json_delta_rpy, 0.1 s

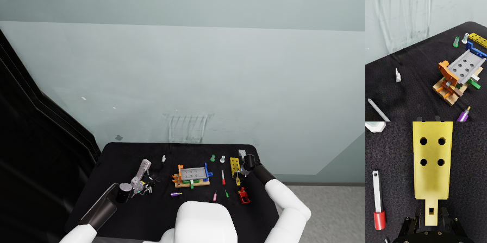R 542 -321 42, 17 -1 -98, -1 -100 1, 34. L 432 234 178, 66 -42 -62, -54 -84 0, 23. Camera -79 65 1197, 70 2 -71, 5 -100 3

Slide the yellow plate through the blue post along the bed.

{"right": {"position": {"x": 1.0, "y": -0.5, "z": -2.9}}}
